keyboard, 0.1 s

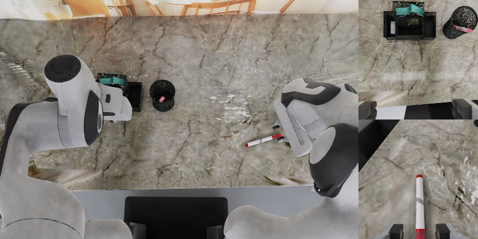R 343 1058 314, -48 87 -14, -29 0 96, 32. L -220 834 288, 0 100 -2, 100 0 -4, 75. Camera 1126, 0 95 32, 100 0 0

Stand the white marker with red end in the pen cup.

R> a1 f4 L> z3
